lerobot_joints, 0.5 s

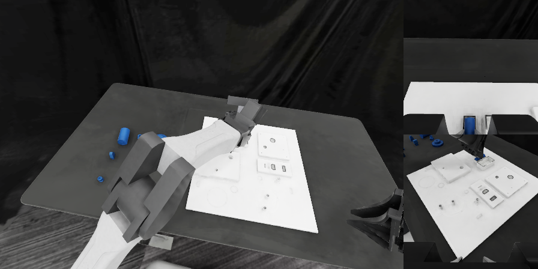R joints -38 94 67 -65 -54 -91, 287 -334 116, 48 64 -59, 79 -61 -2, 30. L joints -33 144 118 -17 -25 -22, 556 -39 29, 78 1 -62, 1 -100 0, 12. Camera 128 34 548, 61 6 -79, 17 -98 5
{"right_j1.pos": -38.2, "right_j2.pos": 93.9, "right_j3.pos": 67.0, "right_j4.pos": -64.9, "right_j5.pos": -53.7, "right_j6.pos": -90.6, "right_grip.pos": 40, "left_j1.pos": -32.7, "left_j2.pos": 144.3, "left_j3.pos": 117.8, "left_j4.pos": -17.0, "left_j5.pos": -25.5, "left_j6.pos": -22.5, "left_grip.pos": 16}

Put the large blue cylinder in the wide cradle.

{"right_j1.pos": -38.2, "right_j2.pos": 93.9, "right_j3.pos": 67.0, "right_j4.pos": -64.9, "right_j5.pos": -53.7, "right_j6.pos": -90.6, "right_grip.pos": 40, "left_j1.pos": -32.8, "left_j2.pos": 141.2, "left_j3.pos": 119.1, "left_j4.pos": -21.7, "left_j5.pos": -25.8, "left_j6.pos": -22.3, "left_grip.pos": 31}
